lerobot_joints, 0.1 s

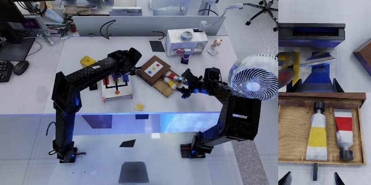R joints -14 84 41 -17 -37 -48, 330 -274 61, 49 49 -72, 70 -71 0, 49. L joints -41 118 100 -49 -24 -44, 408 37 100, 49 7 -87, 14 -99 0, 35. Camera -121 -16 832, 48 -2 -88, -3 -100 1
{"right_j1.pos": -13.6, "right_j2.pos": 83.7, "right_j3.pos": 41.0, "right_j4.pos": -16.6, "right_j5.pos": -36.8, "right_j6.pos": -47.6, "right_grip.pos": 56, "left_j1.pos": -40.9, "left_j2.pos": 118.3, "left_j3.pos": 100.4, "left_j4.pos": -48.7, "left_j5.pos": -24.4, "left_j6.pos": -43.7, "left_grip.pos": 40}

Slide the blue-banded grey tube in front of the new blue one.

{"right_j1.pos": -13.6, "right_j2.pos": 83.7, "right_j3.pos": 41.0, "right_j4.pos": -16.6, "right_j5.pos": -36.8, "right_j6.pos": -47.6, "right_grip.pos": 57, "left_j1.pos": -40.9, "left_j2.pos": 118.3, "left_j3.pos": 100.4, "left_j4.pos": -48.7, "left_j5.pos": -24.3, "left_j6.pos": -43.6, "left_grip.pos": 30}
